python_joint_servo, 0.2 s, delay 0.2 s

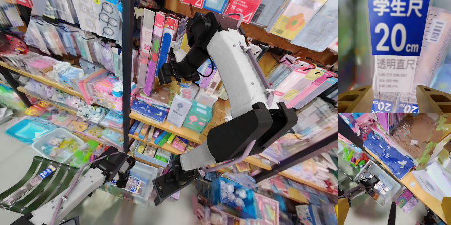R joints -13 77 97 -83 -6 -10, 279 -273 307, 47 1 -88, -1 -100 -1, 94. L joints -52 208 128 -13 1 -111, 213 -44 -471, -3 3 -100, 86 -52 -4, 42. Camera -73 3 563, 54 -47 -69, -45 -86 23
right.servo_j([-0.224, 1.348, 1.696, -1.444, -0.108, -0.178])
right.gripper.move(0.094)
left.servo_j([-0.907, 3.622, 2.226, -0.220, 0.013, -1.934])
left.gripper.move(0.042)

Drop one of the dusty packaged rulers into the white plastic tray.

left.servo_j([-0.921, 3.628, 2.280, -0.240, 0.013, -1.961])
left.gripper.move(0.070)
